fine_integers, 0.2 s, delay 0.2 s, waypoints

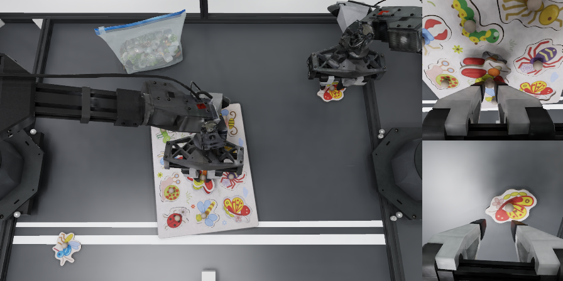R 205 -290 42, -6 0 -100, -2 -100 0, 31. L -13 11 43, -31 4 -95, -8 -100 -2, 11. Camera -130 -13 704, 29 1 -96, 0 -100 -1
20545,-29024,4168,31398,-336,-875,3134,-1296,1125,4346,-30678,1146,4896,1088

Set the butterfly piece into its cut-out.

20816,-29118,3296,31527,-284,-598,3192,-1501,676,4319,-30957,1181,4820,0
